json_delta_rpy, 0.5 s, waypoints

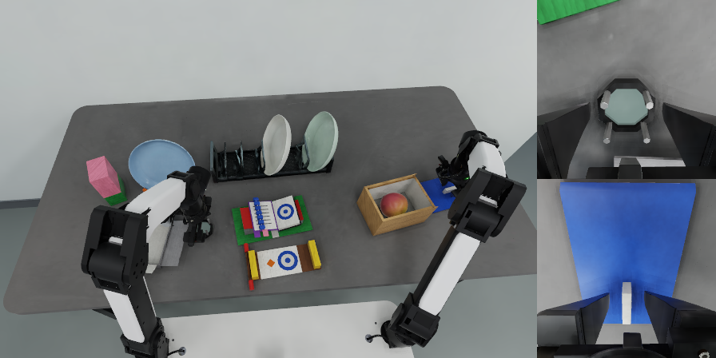R 402 -579 20, 4 -20 -98, 98 22 0, 40. L 320 204 19, -1 0 -100, -99 10 1, 75. Camera -85 25 878, 55 -3 -83, -6 -100 -1

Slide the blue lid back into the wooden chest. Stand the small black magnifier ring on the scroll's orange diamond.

{"right": {"position": {"x": 0.0, "y": 0.0, "z": -0.5}, "rotation": {"roll": 0.0, "pitch": -0.1, "yaw": 0.0}}, "left": {"position": {"x": -0.1, "y": 0.0, "z": -3.0}, "grip": 0.86}}
